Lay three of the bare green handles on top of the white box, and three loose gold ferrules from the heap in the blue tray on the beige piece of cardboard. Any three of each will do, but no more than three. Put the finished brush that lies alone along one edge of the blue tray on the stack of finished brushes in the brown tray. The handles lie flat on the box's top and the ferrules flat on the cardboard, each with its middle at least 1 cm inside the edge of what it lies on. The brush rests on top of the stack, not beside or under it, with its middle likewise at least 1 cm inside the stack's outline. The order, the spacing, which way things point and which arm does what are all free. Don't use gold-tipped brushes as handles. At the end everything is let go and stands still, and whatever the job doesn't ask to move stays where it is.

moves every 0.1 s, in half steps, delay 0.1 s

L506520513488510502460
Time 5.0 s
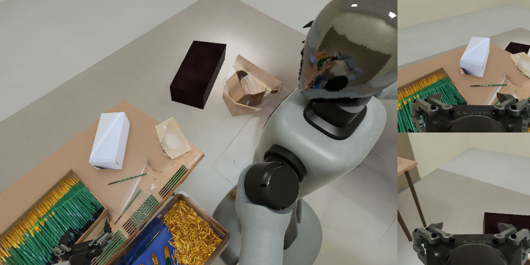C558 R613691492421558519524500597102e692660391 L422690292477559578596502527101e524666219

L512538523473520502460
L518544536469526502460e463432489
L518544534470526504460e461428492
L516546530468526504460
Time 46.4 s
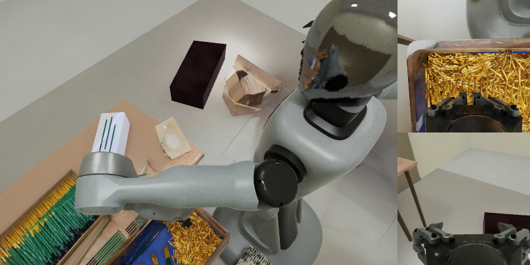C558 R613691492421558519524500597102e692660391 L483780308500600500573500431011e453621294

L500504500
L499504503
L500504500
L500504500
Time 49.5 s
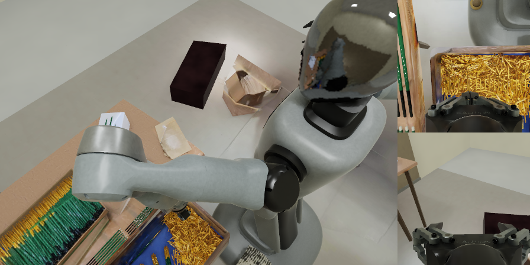C558 R613691492421558519524500597102e692660391 L481754311499600499573500431002e465593292

L495404535
L491408543
L487424563
L483438583
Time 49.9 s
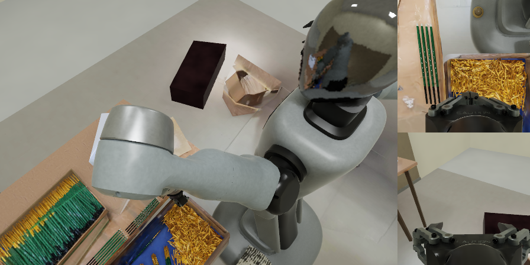C558 R613691492421558519524500597102e692660391 L480735318500600499573499432002e479576288

L482464584e500496513
L478484581e482512521
L488496571
L485500570
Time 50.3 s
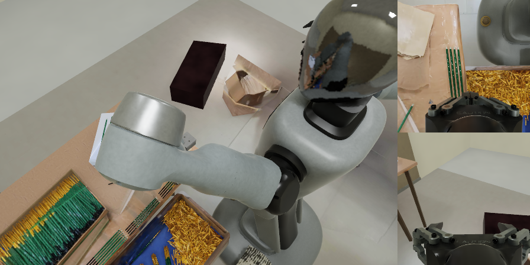C558 R613691492421558519524500597102e692660391 L478728334500600499573499432002e480574292

L484504573
L484504573
L484504573
L487504574
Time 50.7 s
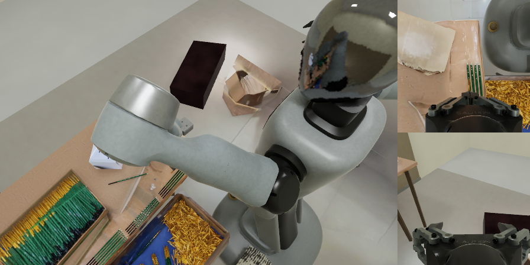C558 R613691492421558519524500597102e692660391 L475729348500600499573500431002e477577302

L486504572
L486504572e501508565
L485506575e504510568
L486504572
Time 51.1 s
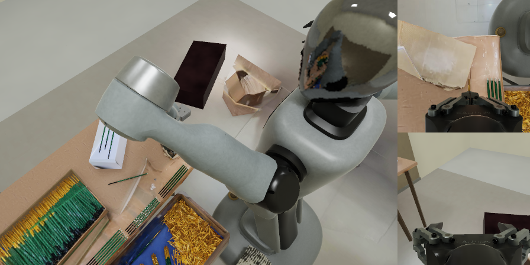C558 R613691492421558519524500597102e692660391 L473730362500600499573499432002e475579314

L487504574
L487506576
L486506572
L489502544
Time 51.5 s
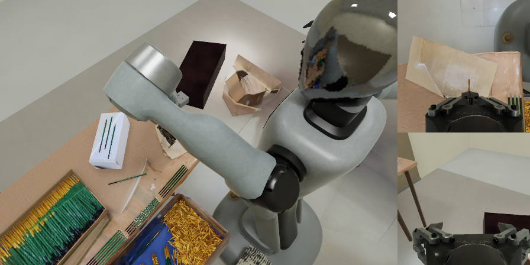C558 R613691492421558519524500597102e692660391 L471731376500600499573499431002e475583324

L490506535
L494512534
L496514537
L496510531e488522515
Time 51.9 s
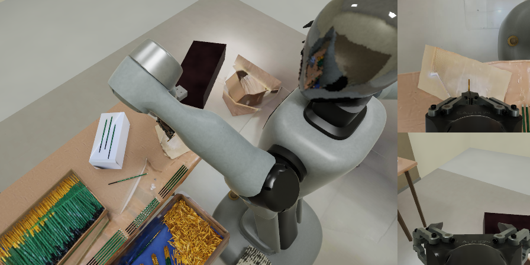C558 R613691492421558519524500597102e692660391 L470733383500600499573500431002e475586330

L497508524e488520508
L499506522
L497506518
L498506513
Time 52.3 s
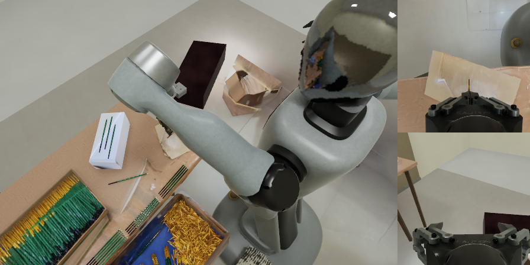C558 R613691492421558519524500597102e692660391 L469734388499600499573500431002e474589332

L500508506
L501510504
L503514501
L501510504
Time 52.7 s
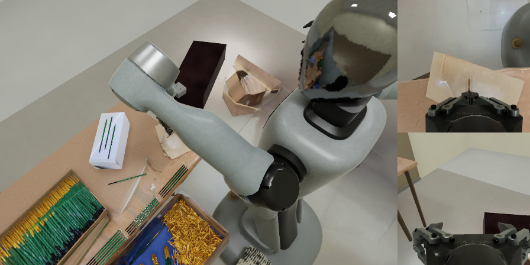C558 R613691492421558519524500597102e692660391 L469736389499600499573500431002e473590334

L501506504
hold
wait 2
L501500502501498497514
L501500502499498498509
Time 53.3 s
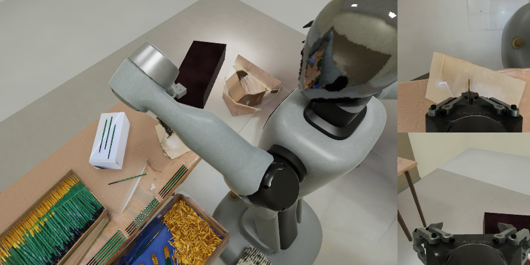C558 R613691492421558519524500597102e692660391 L469737389500600499573500431003e473591334

L500500500500500500506
hold
hold
hold
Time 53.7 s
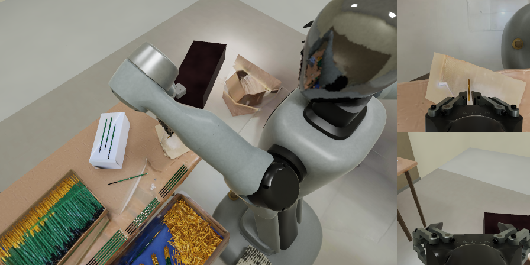C558 R613691492421558519524500597102e692660391 L469737389500600499573500432011e473591334

L500492500
L500484500
L504472473
L508468447
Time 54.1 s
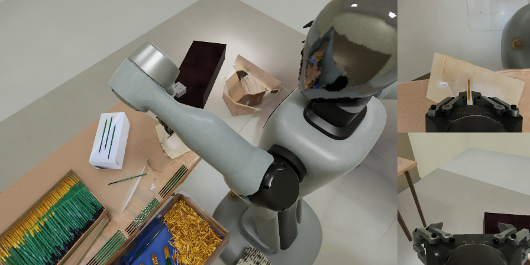C558 R613691492421558519524500597102e692660391 L469735389500600500573500431011e473589333

L507476445
L510488442
L511494433
L513496424
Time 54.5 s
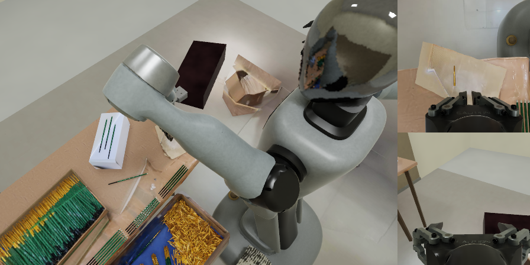C558 R613691492421558519524500597102e692660391 L470730378499600500573500432011e474584324

L515496423
L515496425
L515496425e516474461
L515496425e519474462
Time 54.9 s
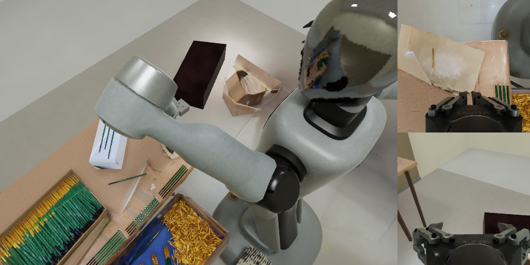C558 R613691492421558519524500597102e692660391 L473729363500600500573500431011e475580313

L513496424
L515498425
L517498425
L517496425
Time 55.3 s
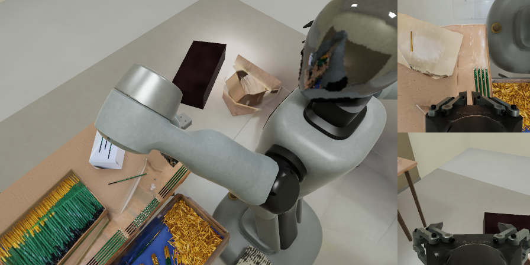C558 R613691492421558519524500597102e692660391 L475729349499600499573500431011e478576304

L515496425
L516500427
L516506427
L518506429
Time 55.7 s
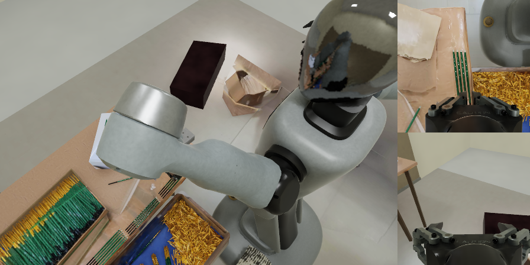C558 R613691492421558519524500597102e692660391 L477728334499600499573500431011e481573294

L518520433e500508456
L517534437e484520465
L518540439
L519550449
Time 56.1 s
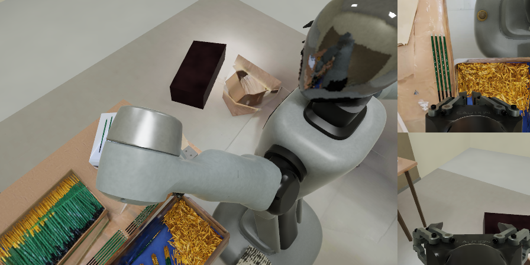C558 R613691492421558519524500597102e692660391 L479733321499600500572501431011e480576286

L518560458
L517562463
L513564468
L510568472e448572488
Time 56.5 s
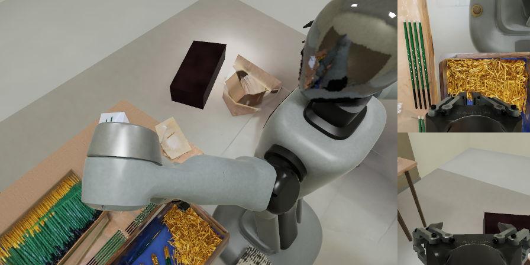C558 R613691492421558519524500597102e692660391 L482745313500600500573500431011e471585286

L508568474e451574487
L506568481
L504568482
L503564484
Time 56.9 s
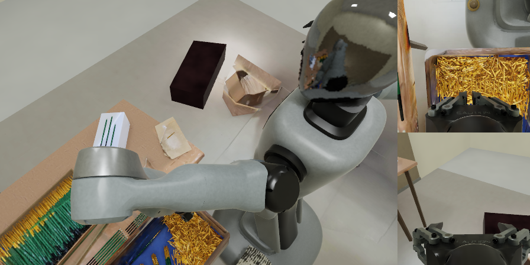C558 R613691492421558519524500597102e692660391 L485758309500600499573499431011e462599285

L501540489
L498532494
L497534499
L499534496e485534518
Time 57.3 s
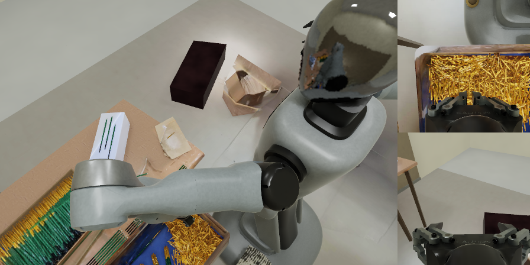C558 R613691492421558519524500597102e692660391 L485767307500600499573499431011e457609284

L497528499e488524521
L497522497
L499518498
L498514501
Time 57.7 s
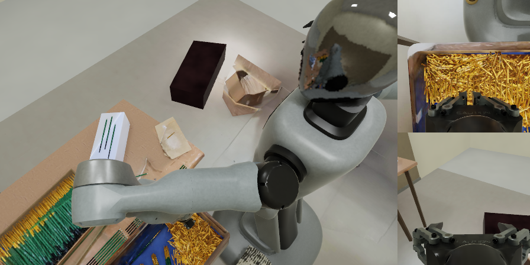C558 R613691492421558519524500597102e692660391 L485773306500600499573499431011e455615287

L500512500
L497512499e494510519
L497514499e495510523
L497512497
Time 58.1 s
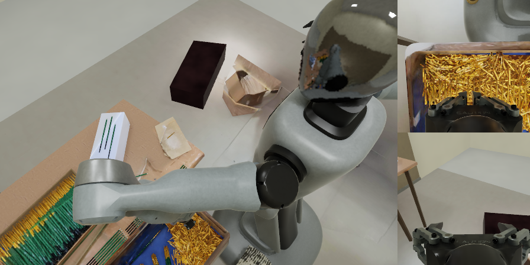C558 R613691492421558519524500597102e692660391 L486775306500600499573500432011e454617288

L497506499
hold
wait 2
L499506503
L499510503
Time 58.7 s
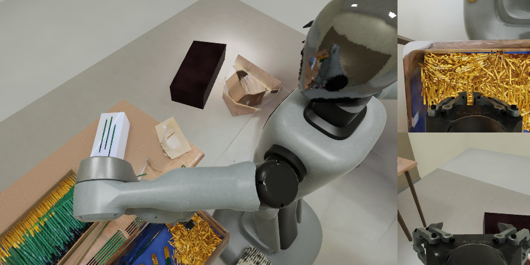C558 R613691492421558519524500597102e692660391 L485776305500600499573500432011e454618290

L500512500
L497508499
L499506498
L500508500e497504516
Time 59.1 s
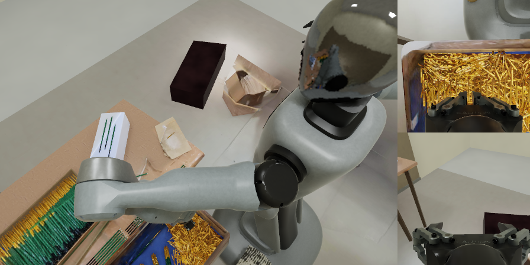C558 R613691492421558519524500597102e692660391 L485778306500600499573500431011e453620291

L500508500e497506518
L497508499
L499506498
L500506500
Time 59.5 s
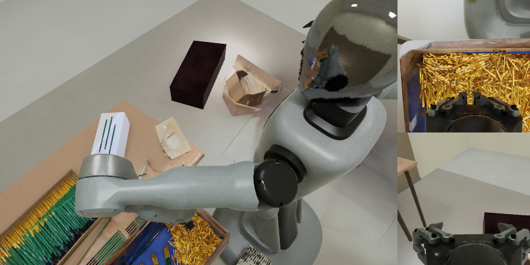C558 R613691492421558519524500597102e692660391 L485780306500600499573500432011e453621292

L501504502
L500504500
L499504498
L497504499e498502513
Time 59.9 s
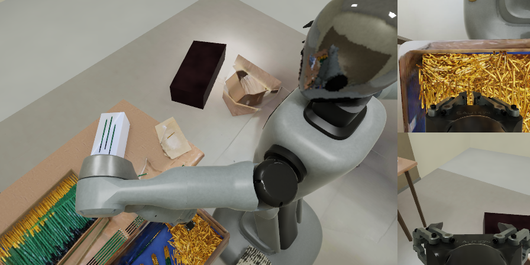C558 R613691492421558519524500597102e692660391 L485780306500600499573500431011e452622293

L498504501e499502515
L499504498
L500500500
hold
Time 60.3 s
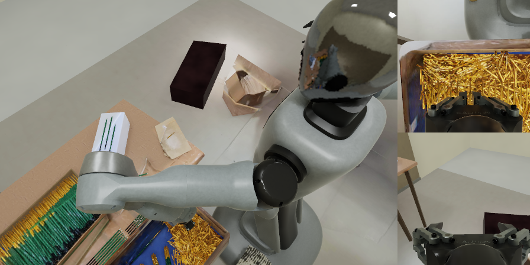C558 R613691492421558519524500597102e692660391 L485781306500600500573500431011e452622295

hold
hold
L500500500500500500490
L500500500500500500490
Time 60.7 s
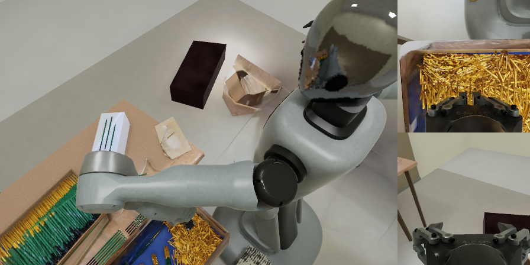C558 R613691492421558519524500597102e692660391 L485781306500600500573500432008e452622295

L500500500500500500495
hold
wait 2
L500492500
L500484500
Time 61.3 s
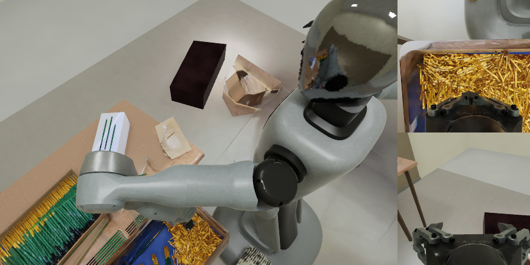C558 R613691492421558519524500597102e692660391 L485781306500600500573500432002e452622295

L502470499
L504462499
L504474499
L504490499
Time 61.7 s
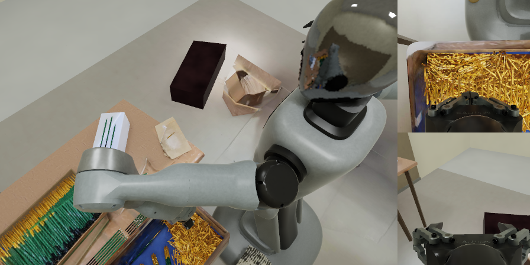C558 R613691492421558519524500597102e692660391 L485775306499600500573500432002e454617294

hold
hold
hold
L499464504
L498428507
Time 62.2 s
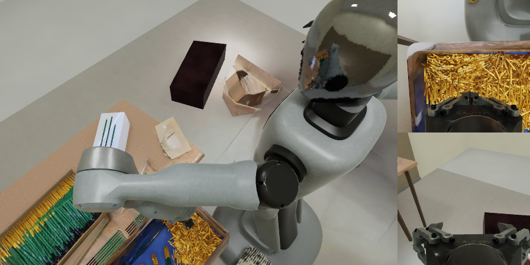C558 R613691492421558519524500597102e692660391 L485773306500600499573500432002e455613293

L497406516
L497404518
L494404525e563396481
L492406528e570402475
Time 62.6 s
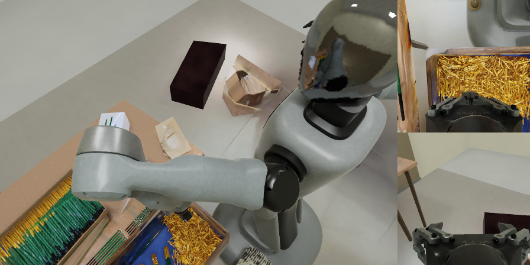C558 R613691492421558519524500597102e692660391 L483755310500600499573500431002e464594292

L490406535
L488408540
L485420556
L483432571
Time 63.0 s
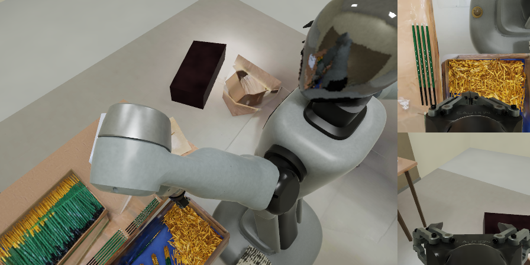C558 R613691492421558519524500597102e692660391 L481736317500600499573499432002e478577290

L482458578e515486501
L479478577e491506511
L487488568
L485496568
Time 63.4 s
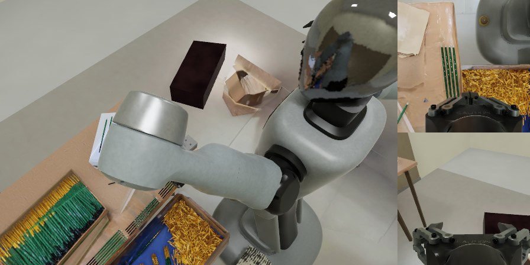C558 R613691492421558519524500597102e692660391 L479729331500600499573499432002e481573292

L486502572
L487504568
L487504568
L486506572
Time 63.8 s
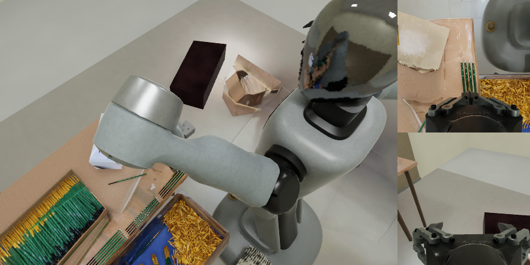C558 R613691492421558519524500597102e692660391 L477729345500600500573499432002e478575300

L487504570
L487504570
L487506574
L487506570e503508560
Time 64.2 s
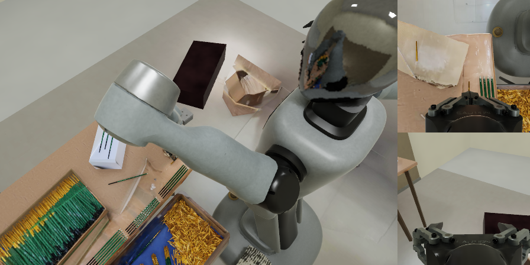C558 R613691492421558519524500597102e692660391 L475730358500600499573499431002e476578311

L485504570e505510559
L488506571
L488506571
L490510558
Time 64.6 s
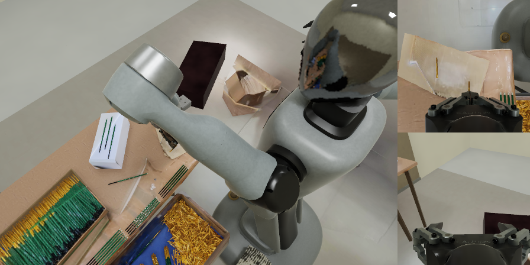C558 R613691492421558519524500597102e692660391 L474731372500600499573499431002e476581322

L490512547
L493512536
L495510529
L495508523
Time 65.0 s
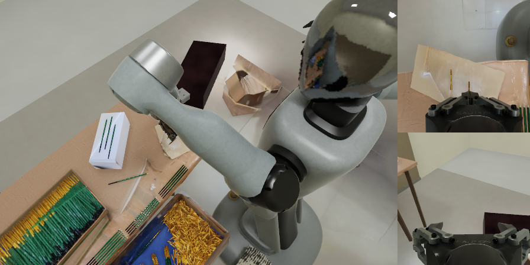C558 R613691492421558519524500597102e692660391 L472733380500600500573500431002e476584329

L497508518
L497506516e491514503
L498506513e489512499
L499508509
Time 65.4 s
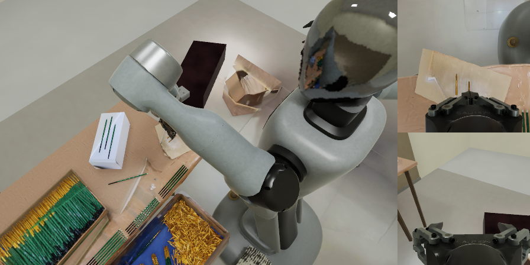C558 R613691492421558519524500597102e692660391 L472734384500600499573500431002e475587331

L499510503
L498512501
L498510501
L499506503
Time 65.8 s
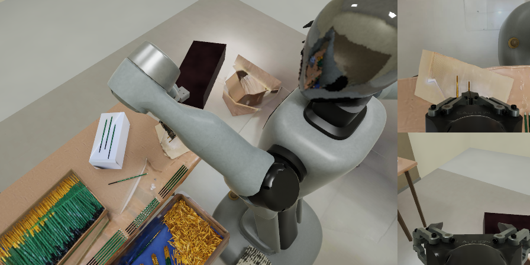C558 R613691492421558519524500597102e692660391 L472736384500600499573500431002e474588332

hold
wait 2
L498500501502498499514
L498500501502498499509
L500500500500498500506
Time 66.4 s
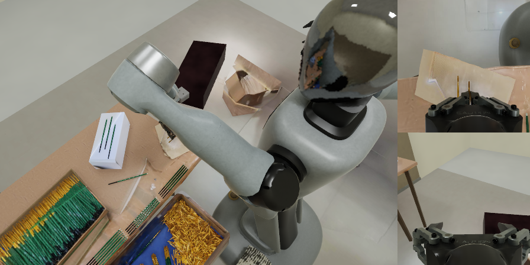C558 R613691492421558519524500597102e692660391 L472737384500600500573500432007e473589332

hold
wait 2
L500492500
L500484500
L504472473
